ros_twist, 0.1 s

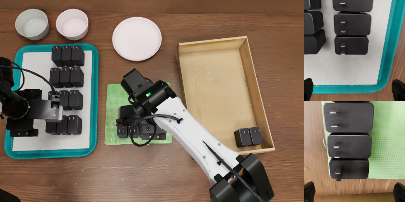R 310 -5 111, 1 0 -100, 100 4 1, 83. L 307 337 147, -3 0 -100, -100 -5 2, 83. Camera 149 2 877, 28 0 -96, 1 -100 1

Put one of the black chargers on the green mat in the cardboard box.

right_twist: {linear: {x: 0.032, y: -0.037, z: -0.078}, angular: {x: 0.02, y: -0.02, z: -0.12}}
right_gripper: {position: 0.083}
left_twist: {linear: {x: 0.000, y: 0.000, z: 0.000}, angular: {x: 0.00, y: 0.00, z: 0.00}}
left_gripper: {position: 0.083}
